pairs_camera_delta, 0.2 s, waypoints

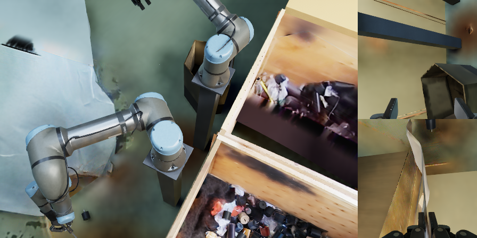R -553 566 1568, 40 80 46, 67 -59 45, 8. L -184 -639 1750, 57 77 29, -54 9 83, 72. Camera 2197, 0 -43 -90

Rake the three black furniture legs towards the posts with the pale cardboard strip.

R: position x=+0 y=+5 z=+8 rotation rx=+0.1 ry=+0.1 rz=+0.0 grip=-8 | L: position x=+0 y=+0 z=+0 rotation rx=+0.0 ry=+0.0 rz=+0.1 grip=+1
